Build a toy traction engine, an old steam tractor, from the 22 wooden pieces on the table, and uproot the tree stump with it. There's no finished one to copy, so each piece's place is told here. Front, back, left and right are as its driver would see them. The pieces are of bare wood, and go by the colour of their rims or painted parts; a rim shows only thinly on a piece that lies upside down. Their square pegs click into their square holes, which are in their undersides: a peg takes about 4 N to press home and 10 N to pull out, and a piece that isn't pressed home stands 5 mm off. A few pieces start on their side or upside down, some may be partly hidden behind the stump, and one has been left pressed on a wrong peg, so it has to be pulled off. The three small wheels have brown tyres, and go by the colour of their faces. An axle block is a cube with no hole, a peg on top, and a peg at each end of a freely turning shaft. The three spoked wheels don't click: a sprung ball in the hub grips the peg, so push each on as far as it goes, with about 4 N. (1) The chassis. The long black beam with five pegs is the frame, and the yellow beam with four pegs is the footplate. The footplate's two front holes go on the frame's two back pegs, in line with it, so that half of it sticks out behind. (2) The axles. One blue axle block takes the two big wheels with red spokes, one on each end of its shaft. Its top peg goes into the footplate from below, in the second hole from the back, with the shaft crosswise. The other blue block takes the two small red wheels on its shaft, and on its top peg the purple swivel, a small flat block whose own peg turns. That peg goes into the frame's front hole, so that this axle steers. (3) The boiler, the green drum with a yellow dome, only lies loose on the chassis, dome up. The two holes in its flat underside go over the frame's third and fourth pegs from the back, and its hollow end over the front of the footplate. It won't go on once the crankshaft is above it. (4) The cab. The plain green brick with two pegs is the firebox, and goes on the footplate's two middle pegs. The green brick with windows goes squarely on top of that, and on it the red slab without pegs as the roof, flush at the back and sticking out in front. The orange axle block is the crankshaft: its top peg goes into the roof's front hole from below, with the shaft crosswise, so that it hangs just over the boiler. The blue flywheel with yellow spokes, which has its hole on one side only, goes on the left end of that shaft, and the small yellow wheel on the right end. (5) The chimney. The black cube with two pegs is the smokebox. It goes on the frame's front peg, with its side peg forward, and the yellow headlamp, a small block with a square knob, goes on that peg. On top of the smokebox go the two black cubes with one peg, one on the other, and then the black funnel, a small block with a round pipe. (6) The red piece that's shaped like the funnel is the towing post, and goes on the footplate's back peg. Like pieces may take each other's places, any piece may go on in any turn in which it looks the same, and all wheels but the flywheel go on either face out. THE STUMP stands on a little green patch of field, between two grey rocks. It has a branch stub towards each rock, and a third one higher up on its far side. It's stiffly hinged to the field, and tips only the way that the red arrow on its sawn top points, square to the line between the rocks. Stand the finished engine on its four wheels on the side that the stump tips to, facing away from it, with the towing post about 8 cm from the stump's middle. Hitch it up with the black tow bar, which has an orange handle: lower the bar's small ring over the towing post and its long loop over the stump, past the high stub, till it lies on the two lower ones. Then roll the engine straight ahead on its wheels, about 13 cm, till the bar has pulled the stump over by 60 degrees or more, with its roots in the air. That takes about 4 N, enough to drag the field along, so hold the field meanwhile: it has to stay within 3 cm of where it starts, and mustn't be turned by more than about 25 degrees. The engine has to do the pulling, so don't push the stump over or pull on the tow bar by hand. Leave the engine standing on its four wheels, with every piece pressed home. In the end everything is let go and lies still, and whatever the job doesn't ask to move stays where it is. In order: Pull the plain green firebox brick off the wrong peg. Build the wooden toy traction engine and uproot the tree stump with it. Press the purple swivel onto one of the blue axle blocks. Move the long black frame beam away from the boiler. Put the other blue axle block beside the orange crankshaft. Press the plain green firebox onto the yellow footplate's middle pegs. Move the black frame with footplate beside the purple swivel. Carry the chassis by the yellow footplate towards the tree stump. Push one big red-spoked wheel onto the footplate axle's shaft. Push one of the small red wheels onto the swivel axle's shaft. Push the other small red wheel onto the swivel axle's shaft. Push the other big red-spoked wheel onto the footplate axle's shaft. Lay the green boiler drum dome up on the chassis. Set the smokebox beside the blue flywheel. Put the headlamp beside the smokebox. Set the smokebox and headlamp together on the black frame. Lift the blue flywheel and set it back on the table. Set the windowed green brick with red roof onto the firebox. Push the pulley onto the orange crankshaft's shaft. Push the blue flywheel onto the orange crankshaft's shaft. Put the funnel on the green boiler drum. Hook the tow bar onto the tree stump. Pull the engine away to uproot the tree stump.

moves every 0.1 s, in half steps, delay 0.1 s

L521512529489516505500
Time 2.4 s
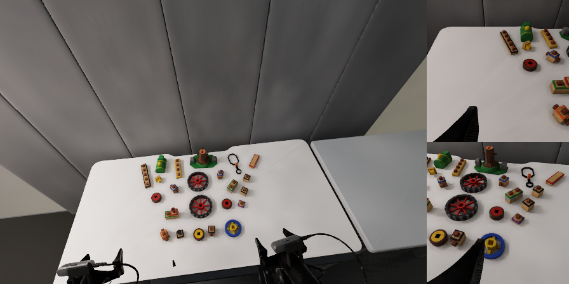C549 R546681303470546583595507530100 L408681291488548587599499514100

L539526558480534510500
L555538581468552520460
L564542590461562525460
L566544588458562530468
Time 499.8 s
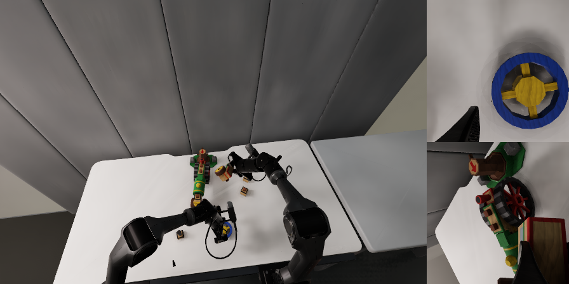C549 R517693380451576543557565451031 L506733326526596506520501402098

L503516505
L510532507502498499500
L516546508
L519552509
L519542509
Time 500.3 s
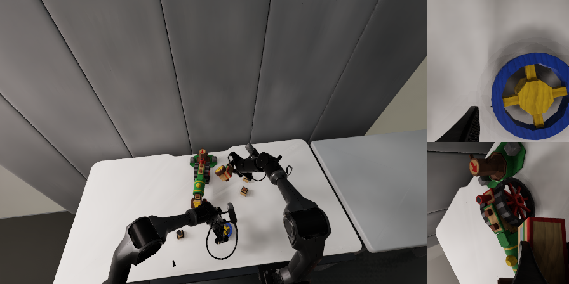C549 R517693380451576544557566451031 L506739326525597505521500402098

L517532507
L515516507
L511504505
L510498503
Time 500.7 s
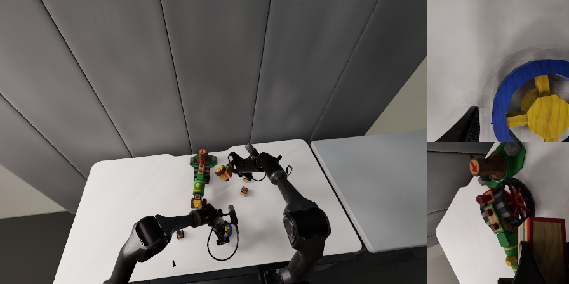C549 R517693380451576544557566451031 L507745327524597505521500402098

L510496503
L510496503
L510496503
L507498503500500497460
L504498499502500499460
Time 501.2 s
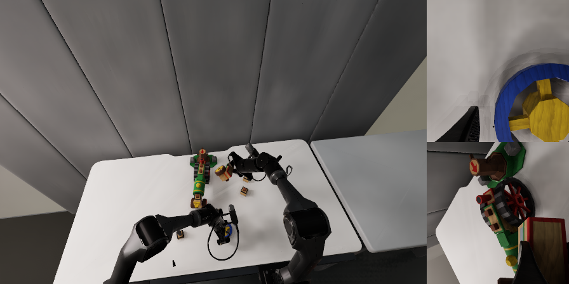C549 R517693380451575544557566451031 L508744328525596506521501402091

L502500499500502500460
L502500499500502500460
L500500497500500500460
L500500500500500500460
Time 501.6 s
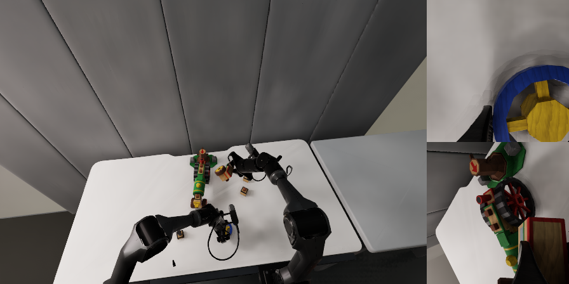C549 R517693380451575544557566451031 L509744328526596507521501402078

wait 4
L499484498
L497468500
R496520473486510505490 L493468497
R493540449473522510490 L490468500
R491558428454538515490 L477470502503500500490
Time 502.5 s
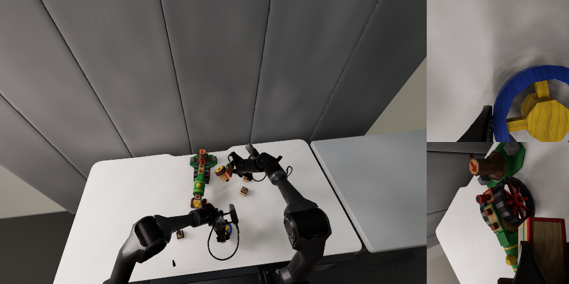C549 R517693379451576543555565448031 L508742327526596506521501402078

R490566421440546519490 L460474502506500501490
R492562427435552519490 L424470500514502502490
R494558430433552520490 L399464503521502502490
R494556430432552519490 L394458507531506495490
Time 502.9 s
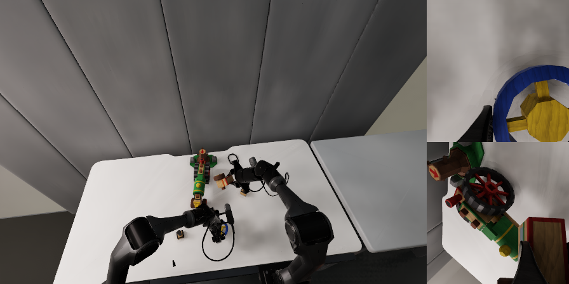C549 R516701369453582532531550419031 L501738327525596510520505402078

R494554430431552517490 L398454509537508490490
R494552433430554518490 L409454511546516485490
R492554434428554519490 L418452512548524481490
R491556433427554518490 L435452512553536474490
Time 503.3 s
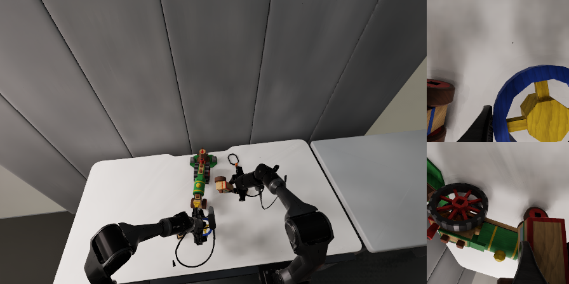C549 R516707360452585520500522402031 L485732327531591528513525404078

R493558431426554516490 L449450512553544472490
R494558430426556516490 L477454512551554468490
R494558430424556517490 L499456508544558466490
R492558427424556517490 L540456508532564462490
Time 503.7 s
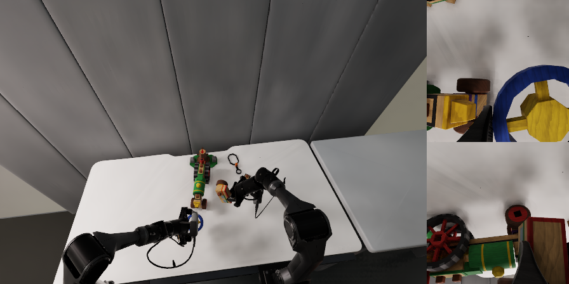C549 R515713352447585505470487406031 L476725330553575541495551414078

R491558425423554516490 L570456512523566459490
R491562418423554516490 L576472507510552469490
R491564415424554515490 L570480504504534478490
R492562413432546512490 L544492503499516488490
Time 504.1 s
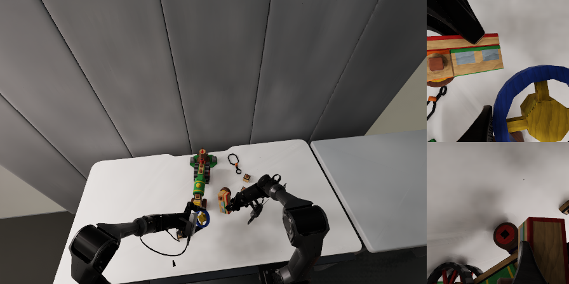C549 R514720343439579493446453430031 L486720332577557527479564426078

R491560415443536509490 L528498505498506494490
R494544440462522505490 L522508507
R498528462477512502490 L521514509
R499516478486506500490 L515512507
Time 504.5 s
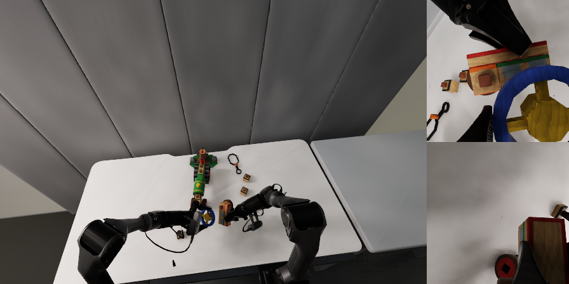C549 R513727333434574487438436454031 L491720333580555523477565428078

R500514480487502499490 L509504506
R501514477486502500490 L503498505
R501512477486502500490 L502496503
R500510480488500501490 L502498503
